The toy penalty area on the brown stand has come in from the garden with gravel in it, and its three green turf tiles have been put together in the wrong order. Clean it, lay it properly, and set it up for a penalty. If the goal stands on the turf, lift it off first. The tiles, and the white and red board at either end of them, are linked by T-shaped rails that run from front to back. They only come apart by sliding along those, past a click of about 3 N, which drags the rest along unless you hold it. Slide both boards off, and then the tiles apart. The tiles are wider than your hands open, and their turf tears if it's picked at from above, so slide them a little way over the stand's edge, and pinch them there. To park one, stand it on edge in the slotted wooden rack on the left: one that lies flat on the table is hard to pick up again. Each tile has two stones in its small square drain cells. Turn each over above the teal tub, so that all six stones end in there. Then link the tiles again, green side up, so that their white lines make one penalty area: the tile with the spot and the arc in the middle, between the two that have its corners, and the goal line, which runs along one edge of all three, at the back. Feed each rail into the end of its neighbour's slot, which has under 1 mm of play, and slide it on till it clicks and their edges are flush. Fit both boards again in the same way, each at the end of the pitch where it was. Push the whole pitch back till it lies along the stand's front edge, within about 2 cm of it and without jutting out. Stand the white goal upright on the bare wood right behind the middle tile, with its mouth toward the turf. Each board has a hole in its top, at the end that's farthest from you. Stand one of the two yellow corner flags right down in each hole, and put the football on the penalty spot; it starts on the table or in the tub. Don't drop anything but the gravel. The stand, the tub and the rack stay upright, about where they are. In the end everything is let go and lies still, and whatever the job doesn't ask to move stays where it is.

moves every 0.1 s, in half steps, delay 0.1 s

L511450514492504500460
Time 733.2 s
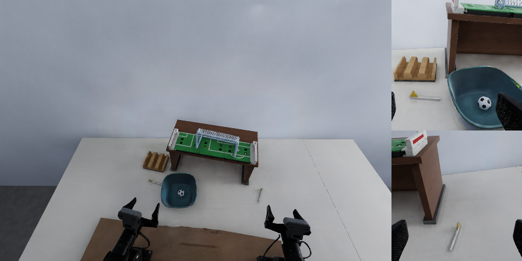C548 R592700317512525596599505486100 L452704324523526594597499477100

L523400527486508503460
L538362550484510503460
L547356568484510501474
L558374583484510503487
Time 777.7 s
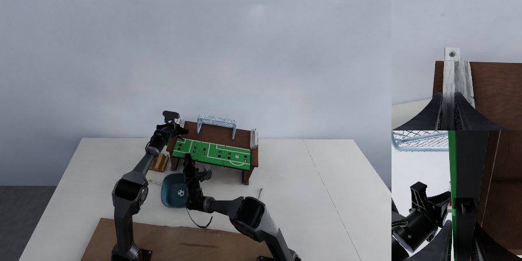C548 R491693378486501599501600499014 L478688422516557581598501480012

L500502496
L502502496
L500502496
L500504496
L502502496
L502502496
L500502496
L500502496
R500500500500500500540 L502504496498500500524
R500500500500500500540 L500502496498500500524
R500500500500500500532 L500502496498500500517
R498502500498500498512
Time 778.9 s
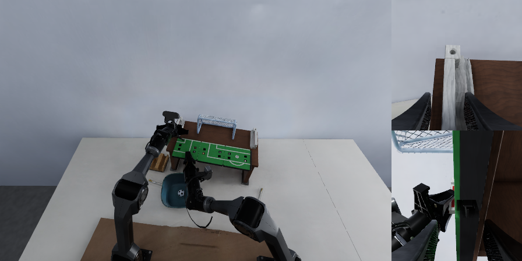C548 R491692378487500599500600500052 L477689421516558580598501480034

R498504500
R498504500 L502496500
R498502500 L502496500
R529504473498496498500 L497474480
R562506447498494498500 L494452460
R590508450500490500500 L489438434
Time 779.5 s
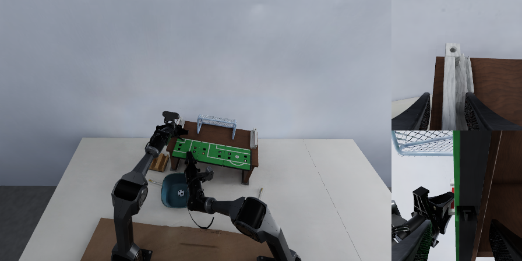C548 R497693375487501599501600499053 L477686419515559579598501480034

R598504465500488500500 L488434420
R588502492500488500500 L481452393
R581500512500490500500 L476470369502498500500
R547500514500494500500 L476484371508504510500
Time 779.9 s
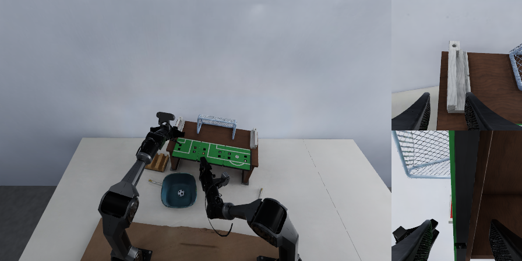C548 R512693371482501598501600499053 L472677402515559579598500481034

R518502507 L477486387517512517500
R500504502 L484490415530526533520
R496506500 L491496432540536542520
R496506500 L503506444549546556510
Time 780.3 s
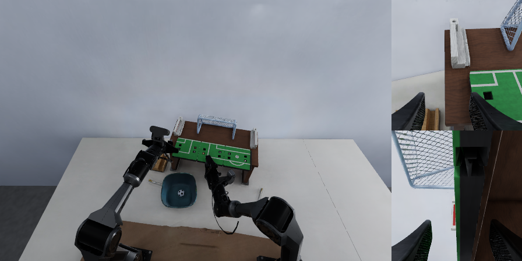C548 R515692372481500598500600500053 L467677385515552584595516472053

R496506500 L512512447553552562500
R496506500 L518514455557552567500
R496506500 L520514461561552569500
R496506500 L528516467563550571500
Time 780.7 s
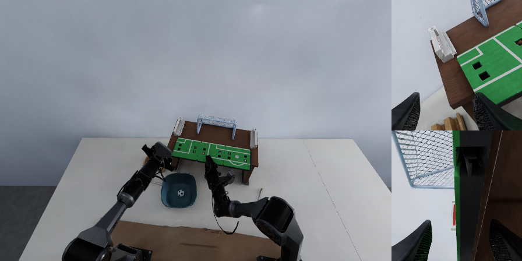C548 R515692372481500598500600500053 L468682377526535590570557457053

R498506500 L535518470565548569500
R498506500 L545520472567548565500
R500504500 L553526473567548563500
R500504500 L561530469565548559500
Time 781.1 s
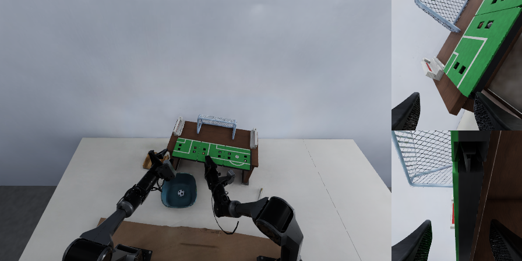C548 R514693372480501598501600499053 L473686373542516589530590469053

R500504500 L562530463565546553500
L559524473552536538500
L553518487543526526500
L549516514525516513500
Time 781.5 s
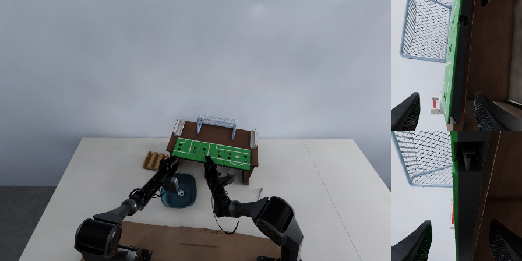C548 R514693372480501598501600499053 L481691370557503582502600495053

L548516532512510503500
L535506526506504498500
L521498515
L510496504
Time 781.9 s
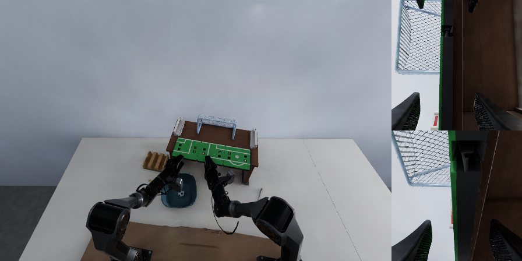C548 R514693372480501598501600499053 L486694374560501580498600500053

L508496500
L508494500
L508494500
L510496500
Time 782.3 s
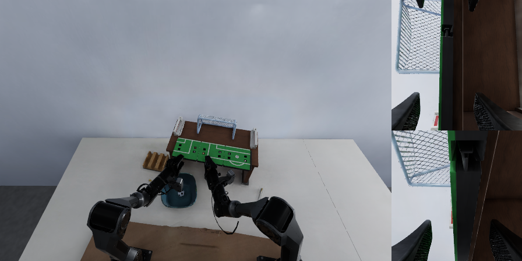C548 R514693372480501598501600499053 L486693375560501580499600500053

L508496500
L508494500
L508494500
L508494500
L508494500
L508494500
L508496498
L508496498
L506498498
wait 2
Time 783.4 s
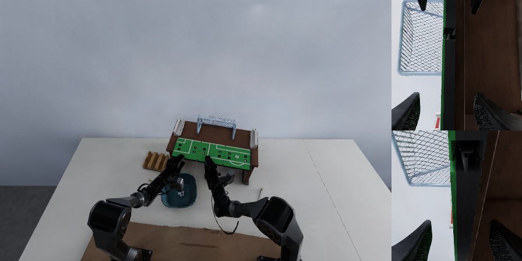C548 R514693372480501598501600499053 L486693374560500580499600501053

hold
R498500508 L513498511
R497500518500502500500 L521498523
R497498516 L526498533
R494498510 L526502535
R496500506 L517506523
